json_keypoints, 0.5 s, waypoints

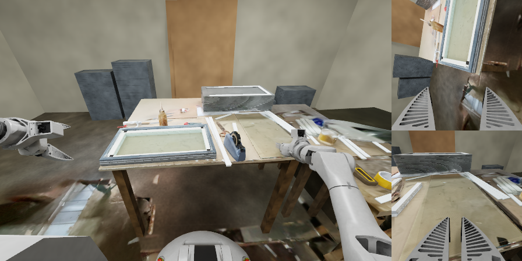R 479 -426 58, 88 -9 -47, -10 -100 0, 25. L 269 537 221, 74 7 -67, -64 -23 -73, 119. Base. Camera -234 28 573, 86 1 -51, 1 -100 -1
{"right": {"points": [373.6, -415.0, 114.4, 481.2, -402.9, 58.0, 476.8, -448.2, 58.2]}, "left": {"points": [180.4, 528.9, 301.8, 224.5, 521.2, 170.7, 313.5, 553.0, 272.1]}, "base": [0.0, 0.0, 0.000]}

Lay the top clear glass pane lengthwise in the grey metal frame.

{"right": {"points": [373.7, -416.2, 114.3, 481.3, -402.7, 57.9, 477.3, -448.4, 58.0]}, "left": {"points": [180.8, 529.7, 302.4, 225.1, 521.7, 171.3, 313.9, 554.1, 272.7]}, "base": [24.3, -0.5, 0.004]}
